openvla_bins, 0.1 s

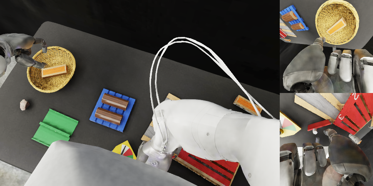R 65 214 715, 13 23 96, 70 -71 8, 30, tips -45 -77 195, -43 -117 194, -21 -78 98, -2 -81 93, 17 -87 81. L -337 -121 803, 24 36 90, -19 -89 41, 46, tips -49 72 198, -47 127 196, -19 78 100, 0 81 94, 19 84 83. Camera 842, 0 -36 -93

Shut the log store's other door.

128 129 131 128 128 128 81 128 128 128 128 128 128 128 128 128 128 128 128 128 128 128 128 128 128 128 128 128 130 128 128 128 128 128 128 128 128 128 128 128 128 128 128 128
